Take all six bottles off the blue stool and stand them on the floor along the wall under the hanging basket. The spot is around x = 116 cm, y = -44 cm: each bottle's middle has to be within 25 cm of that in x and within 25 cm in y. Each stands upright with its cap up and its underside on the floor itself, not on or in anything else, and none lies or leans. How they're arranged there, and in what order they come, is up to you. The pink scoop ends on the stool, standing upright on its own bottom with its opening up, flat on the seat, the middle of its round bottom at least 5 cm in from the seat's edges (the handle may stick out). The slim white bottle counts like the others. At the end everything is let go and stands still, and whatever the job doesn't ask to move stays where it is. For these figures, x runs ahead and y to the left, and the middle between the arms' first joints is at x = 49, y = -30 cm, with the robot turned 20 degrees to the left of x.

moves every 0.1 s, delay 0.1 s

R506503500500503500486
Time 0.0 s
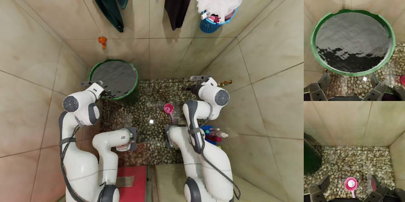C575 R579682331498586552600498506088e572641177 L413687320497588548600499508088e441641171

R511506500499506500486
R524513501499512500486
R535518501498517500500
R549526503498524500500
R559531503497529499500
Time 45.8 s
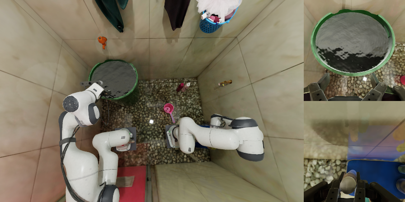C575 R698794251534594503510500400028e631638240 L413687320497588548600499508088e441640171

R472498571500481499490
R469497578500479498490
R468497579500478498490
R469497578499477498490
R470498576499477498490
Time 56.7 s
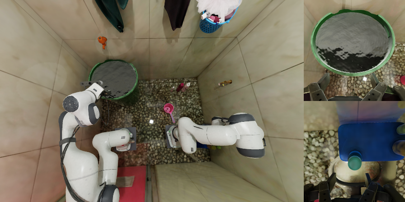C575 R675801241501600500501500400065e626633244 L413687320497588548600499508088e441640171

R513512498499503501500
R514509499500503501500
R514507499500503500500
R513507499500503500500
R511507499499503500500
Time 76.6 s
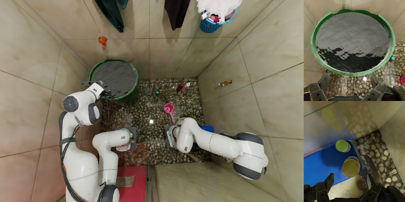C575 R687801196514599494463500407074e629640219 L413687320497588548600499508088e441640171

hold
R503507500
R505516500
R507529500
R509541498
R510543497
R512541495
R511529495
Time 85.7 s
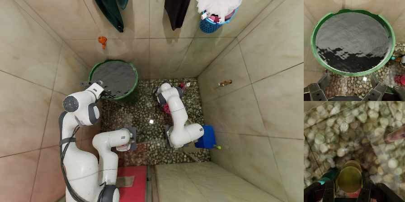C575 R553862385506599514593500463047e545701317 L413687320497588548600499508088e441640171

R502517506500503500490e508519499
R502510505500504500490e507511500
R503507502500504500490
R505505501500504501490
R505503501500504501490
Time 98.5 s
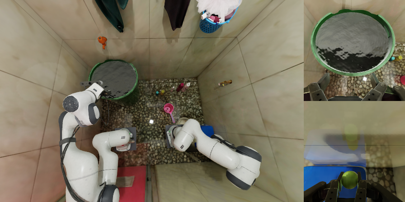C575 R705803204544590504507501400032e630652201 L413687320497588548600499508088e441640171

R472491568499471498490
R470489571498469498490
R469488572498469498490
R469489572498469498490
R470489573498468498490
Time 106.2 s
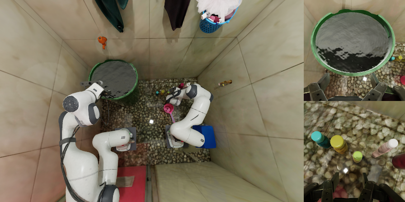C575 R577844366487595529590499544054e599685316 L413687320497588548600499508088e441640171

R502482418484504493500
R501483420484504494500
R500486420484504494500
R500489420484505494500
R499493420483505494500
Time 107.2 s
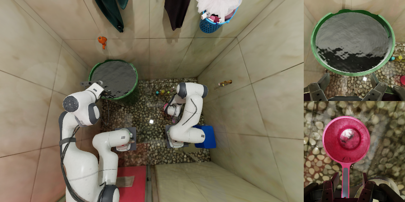C575 R582838303505599489593499536054e578670318 L413687320497588548600499508088e441640171

R492528468492504498500e484532509
R493533481495503499500
R493530492498502500500
R494525501
R494521506
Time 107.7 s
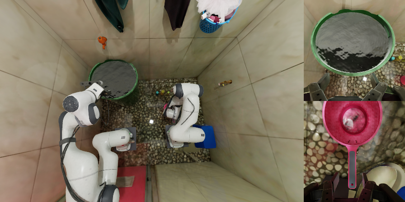C575 R581842291508598480594499533054e574675319 L413687320497588548600499508088e441640171

R494517507
R493516507
R493515507
R493514505
R493512503
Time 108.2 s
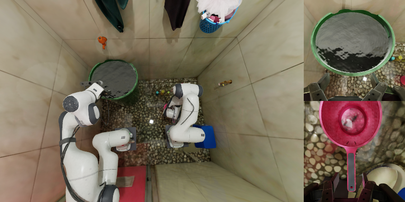C575 R582844292508598480595499532054e574677320 L413687320497588548600499508088e441640171

R493507501
R494503501
R496499501
R498497501
R500496501
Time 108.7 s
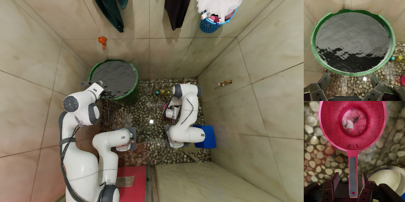C575 R580847292507598480595499531054e574681321 L413687320497588548600499508088e441640171

R500496500
R501496500
R501496500
R501496500
R501496500
R501496500
R501496500
R502503500
R504510500
R505523500
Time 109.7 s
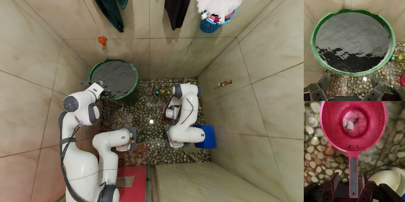C575 R580847293507598481595500532054e574681321 L413687320497588548600499508088e441640171

R505537500
R505544499
R504549497
R504546496
R503541496
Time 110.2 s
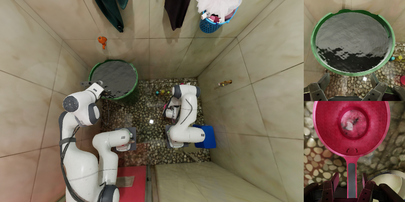C575 R580854293507598481595500532054e574687321 L413687320497588548600499508088e441640171

R503531497
R503523498
R503517499
R503514499
R502512498
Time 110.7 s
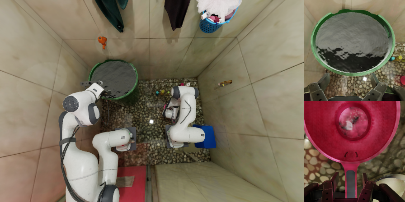C575 R580860293507598480595500532054e574694322 L413687320497588548600499508088e441640171

R502509497
R501506498499501500460
R500502499500501500460
R500499501500500500460
R499497501500500500462
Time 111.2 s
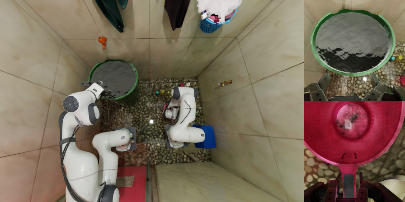C575 R581864292507598480595500531031e575697321 L413687320497588548600499508088e441640171

R499497501500500500477
R499497501500500500477
R499490501500500500476
R499483501
R499469506
R499454511
R498437516
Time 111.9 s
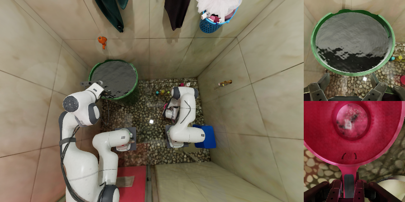C575 R581862294507598481595499531024e575695321 L413687320497588548600499508088e441640171

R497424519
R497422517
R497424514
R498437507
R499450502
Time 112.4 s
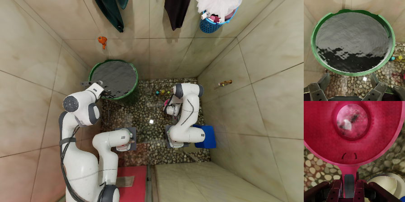C575 R581844303505598482595500531023e574675319 L413687320497588548600499508088e441640171

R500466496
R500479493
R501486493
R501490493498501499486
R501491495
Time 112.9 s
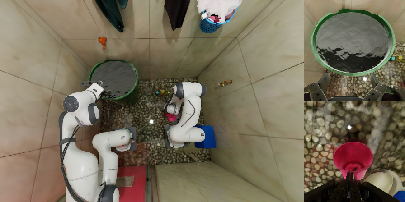C575 R580835304505598481595501531001e572664316 L413687320497588548600499508088e441640171

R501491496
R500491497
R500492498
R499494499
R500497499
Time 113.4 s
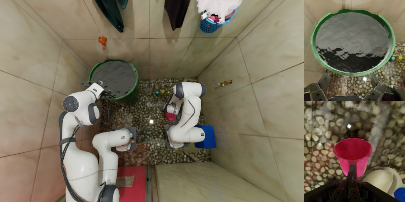C575 R580834303506598480595500530000e571662315 L413687320497588548600499508088e441640171

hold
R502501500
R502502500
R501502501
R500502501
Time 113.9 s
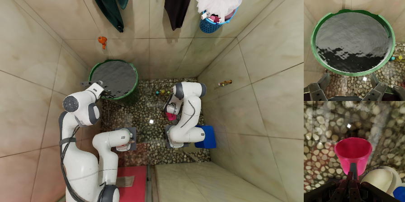C575 R580832302506598480595500530000e571661315 L413687320497588548600499508088e441640171

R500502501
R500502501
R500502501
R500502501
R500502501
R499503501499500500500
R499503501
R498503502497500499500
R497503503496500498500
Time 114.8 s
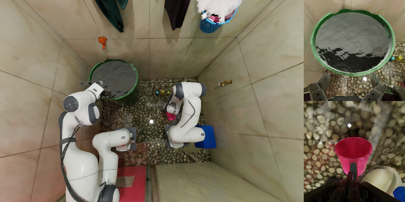C575 R580833302506598479595501531000e570661315 L413687320497588548600499508088e441640171

R495503503494499497514
R493502504492499496506
R491502504491499495514
R489502504490500494500
R488502504490501494517
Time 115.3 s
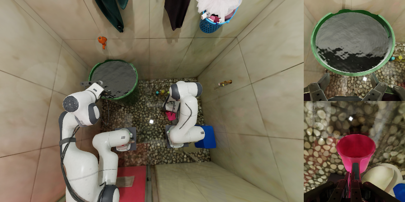C575 R578834302508595469595503532010e562661314 L413687320497588548600499508088e441640171

R488503504489501493512
R489504503489501493522
R490506503489501493513
R492509502489501493522
R494512500490501492512
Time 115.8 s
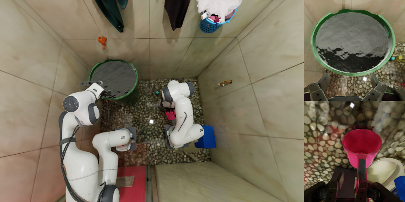C575 R572832303511589455595504532036e550661312 L413687320497588548600499508088e441640171

R497514499490500492520
R499515499490499491510
R501515499491499492515
R503514500493499492507
R506513500495499492509
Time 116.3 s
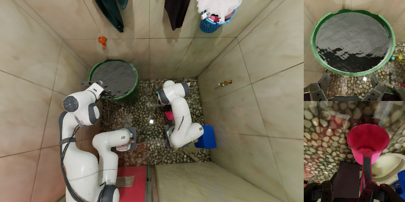C575 R567834302513582444595505530059e544665311 L413687320497588548600499508088e441640171

R508511500496498493500
R509509500498498493500
R510508500499498494500
R510507500499498494500
R511507500499499494500
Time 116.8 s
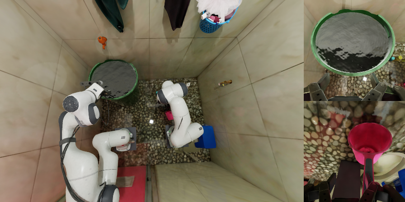C575 R566835302514580441595505530065e542668312 L413687320497588548600499508088e441640171

R510507500500499494500
R508507500500499495500
R505505499500499496500
R503503500
hold
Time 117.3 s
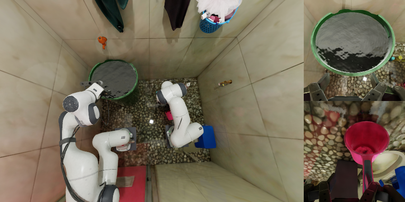C575 R568837302519578441595500531065e541670312 L413687320497588548600499508088e441640171

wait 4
R499498500
R498498500
R498498500
R498498500
R498498500
R498498499499498502500
R498498498499495503500
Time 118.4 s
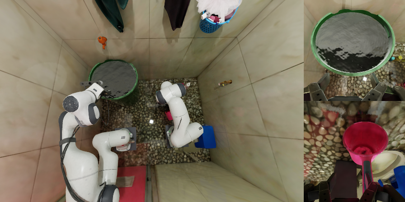C575 R569837302520578441595499531065e540671312 L413687320497588548600499508088e441640171

R497497497497490506500
R495497496495485509500
R493496495493479512500
R492496495491476513500
R492496496490474514500
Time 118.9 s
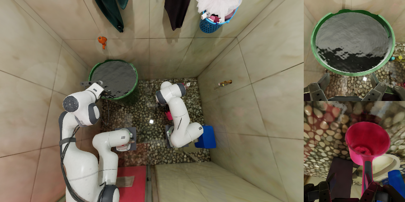C575 R569837302524577441590505543065e540671312 L413687320497588548600499508088e441640171

R493496497490473514500
R494497499490475513500
R495497501491476512500
R495498503492481510500
R495500504493485508500
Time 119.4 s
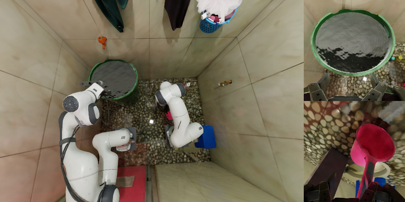C575 R568836302532575442568524569065e540671312 L413687320497588548600499508088e441640171

R494501505495491505500
R494503505497494503500
R495504504497496502500
R496505502498497502500
R496505500498498502500
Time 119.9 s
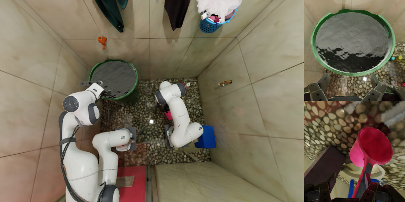C575 R567836304534575443561529574065e539671312 L413687320497588548600499508088e441640171

R497505498498498502500
R497505498498498502500
R497505497498498502500
R497505497498498501500
R498505498
R499505498
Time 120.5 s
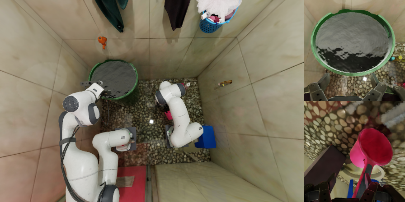C575 R566836304534575443559530574065e539672312 L413687320497588548600499508088e441640171

R500504499
R500503500
hold
hold
hold
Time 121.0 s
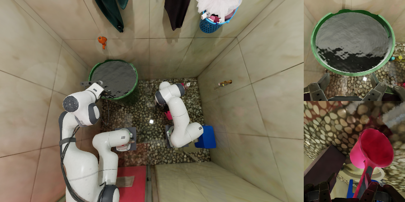C575 R566837304534574442558531575065e539673312 L413687320497588548600499508088e441640171

hold
hold
hold
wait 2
R501498500
R502499500499502498500
